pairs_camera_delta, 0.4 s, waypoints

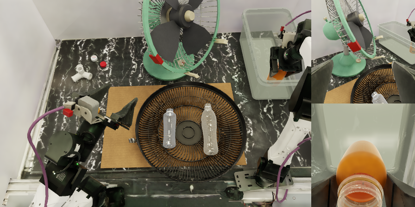R 506 -127 1009, 1 14 99, 100 -1 -1, 57. L -99 -24 673, 48 -86 15, 85 43 -30, 87. Camera 942, -5 -50 -86

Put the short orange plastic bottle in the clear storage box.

R: position x=-1 y=+6 z=+17 rotation rx=+1.7 ry=+1.7 rz=-1.1 grip=-40 | L: position x=+0 y=+0 z=+0 rotation rx=+0.1 ry=+0.0 rz=+0.0
